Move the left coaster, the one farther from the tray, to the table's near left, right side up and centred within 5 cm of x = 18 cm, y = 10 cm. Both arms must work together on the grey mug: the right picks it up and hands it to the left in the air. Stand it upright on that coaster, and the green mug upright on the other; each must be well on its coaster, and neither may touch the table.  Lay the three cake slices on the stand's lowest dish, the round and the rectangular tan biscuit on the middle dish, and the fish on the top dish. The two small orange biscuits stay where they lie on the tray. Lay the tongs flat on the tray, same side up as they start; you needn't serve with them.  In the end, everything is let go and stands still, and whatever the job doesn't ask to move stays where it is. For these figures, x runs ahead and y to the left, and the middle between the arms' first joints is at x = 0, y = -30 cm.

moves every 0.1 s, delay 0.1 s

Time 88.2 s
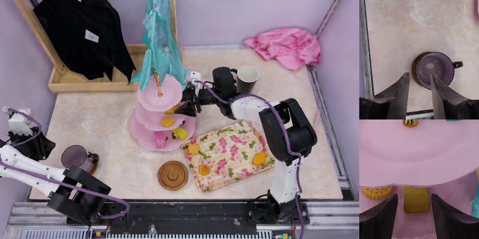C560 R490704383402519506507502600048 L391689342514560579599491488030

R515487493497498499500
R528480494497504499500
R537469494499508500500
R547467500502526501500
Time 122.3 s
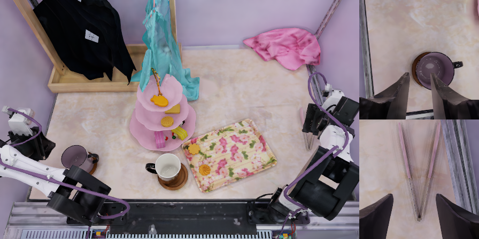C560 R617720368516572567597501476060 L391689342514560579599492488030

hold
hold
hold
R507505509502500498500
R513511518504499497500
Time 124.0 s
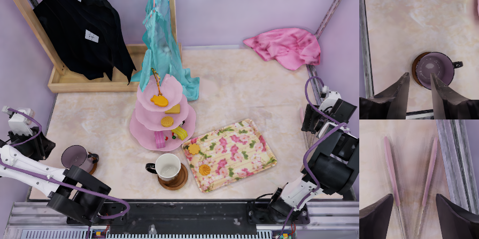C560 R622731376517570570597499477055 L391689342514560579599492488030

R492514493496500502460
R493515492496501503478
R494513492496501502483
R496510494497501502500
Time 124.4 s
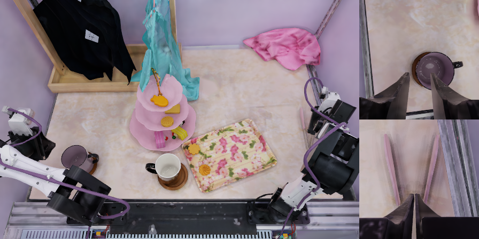C560 R621733375516571569597500477002 L391689342514560579599492488030

R498504497
hold
hold
hold
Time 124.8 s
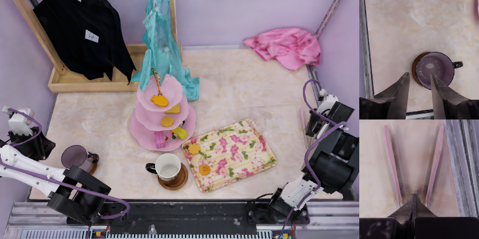C560 R620734374516572568597500477000 L391689342514560579599492488030

hold
hold
hold
R497493496497500502500
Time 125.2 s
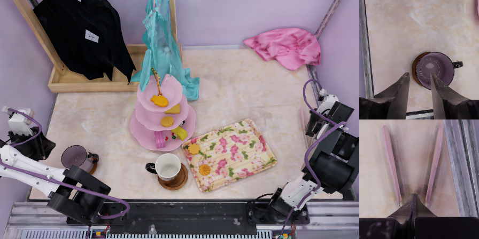C560 R620734374516572568597500477000 L391689342514560579599492488030

R493486493495500503500
R497474499498500501500
R503458509504500498500
R507461512506500496500
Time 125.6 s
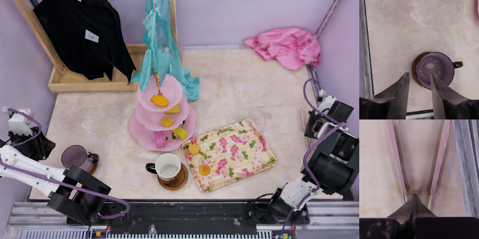C560 R618733372514576564597502477000 L391689342514560579599492488030

R506471509505500497500
R502485504502500498540
R501490501501499499540
R502489503502499499540
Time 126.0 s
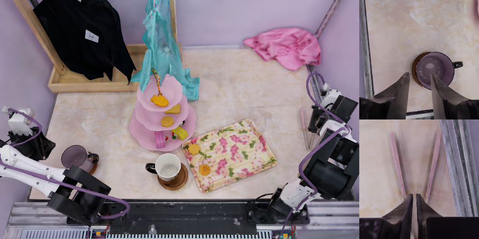C560 R620728374515573566597501476007 L391689342514560579599492488030

R502488503502499499527
R503488504502499498523
R503489504503499498513
R502492503
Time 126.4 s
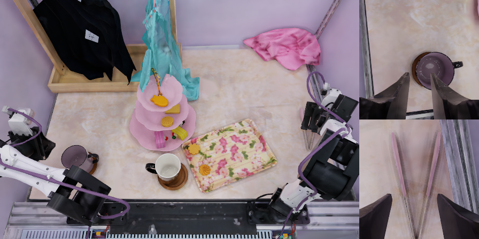C560 R620726374516573566597501476064 L391689342514560579599492488030

R500498501
hold
R502507506502499499500
R504513511504499497500
R503520509503499498500
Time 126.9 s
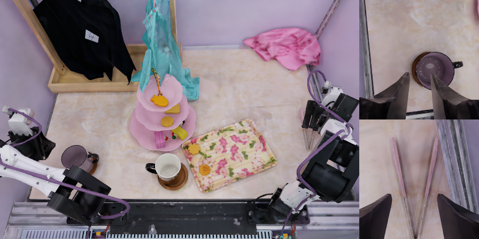C560 R620724375517571568597500476064 L391689342514560579599492488030

R500528504
R494534495497499502500
R492533492496499503500
R493526494496499503500
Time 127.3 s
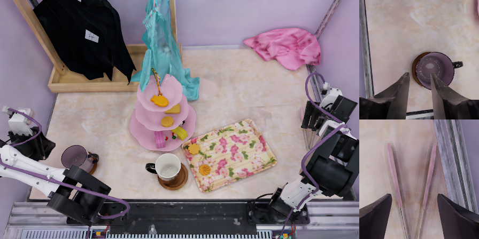C560 R622729377518570569597499476064 L391689342514560579599492488030

R494520495497499502500
R495516495
R495514496
R494514495
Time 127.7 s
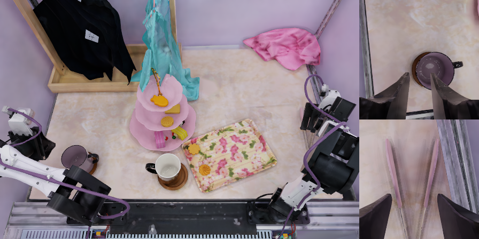C560 R621731377517571569597499476064 L391689342514560579599492488030

R494515495
R495514495498499501460
R496510497499499501460
R498503500500499500460
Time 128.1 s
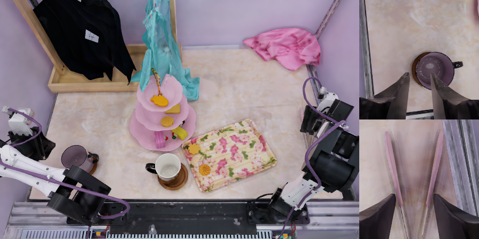C560 R620734376516572568597500477040 L391689342514560579599492488030

R499501500500500500473
R499501499499500500477
R500501499499500500491
R500501499499500500493
